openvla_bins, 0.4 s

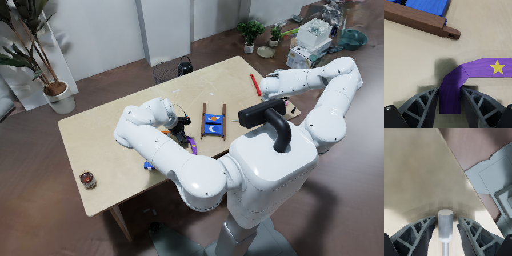R 375 -39 1412, 5 62 78, -7 78 -62, 27. L -35 51 1330, 38 49 78, 25 76 -60, 24. Camera 1099, 0 -62 -78

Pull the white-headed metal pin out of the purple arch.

128 128 128 128 128 128 91 128 129 129 128 127 129 119
